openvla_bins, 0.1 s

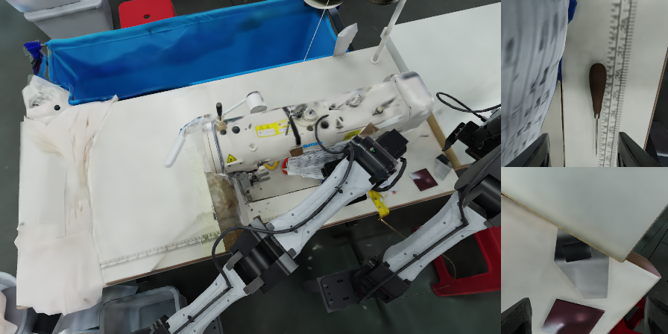R 561 -29 812, -1 38 93, 70 66 -26, 74. L 206 51 746, -2 23 97, 29 93 -21, 46. Camera 811, 0 -37 -93

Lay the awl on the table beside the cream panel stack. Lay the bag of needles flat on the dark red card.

128 128 128 128 128 128 193 128 128 127 128 127 129 119
